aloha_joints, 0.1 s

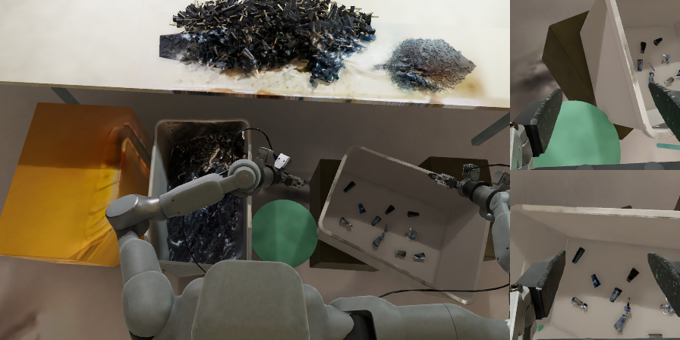R joints -87 -15 17 69 113 -30 -29, 485 -626 -37, 52 19 -83, -15 -94 -31, 71. L joints 9 -62 39 -104 -118 38 -48, 458 -128 -51, 24 -58 -78, -47 -77 43, 71. Camera 61 -3 1087, 35 2 -94, 6 -100 0
[0.151, -1.090, 0.672, -1.820, -2.061, 0.670, -0.836, 0.71, -1.522, -0.263, 0.291, 1.209, 1.979, -0.526, -0.500, 0.71]

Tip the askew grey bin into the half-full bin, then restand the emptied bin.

[0.119, -1.142, 0.731, -1.747, -2.083, 0.659, -0.791, 0.70, -1.397, -0.266, 0.077, 1.259, 2.005, -0.424, -0.463, 0.70]
